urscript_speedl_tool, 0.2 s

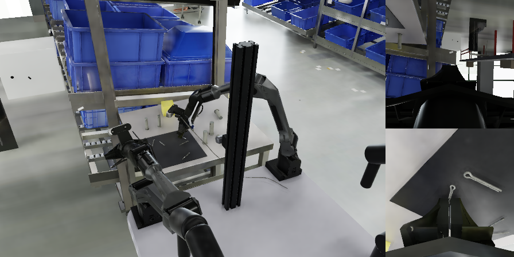R -54 852 1204, -33 93 13, -36 0 -93, 1. L -273 736 965, -48 42 77, -84 3 -54, 0. Camera 870, 0 56 83, 100 0 0

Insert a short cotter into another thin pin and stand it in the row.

speedl(in_tool([-0.014, 0.018, 0.009, -0.04, -0.05, -0.06]), a=5) # right
rq_move(255) # right
speedl(in_tool([0.000, 0.000, 0.000, 0.00, 0.00, 0.00]), a=5) # left
rq_move(255) # left
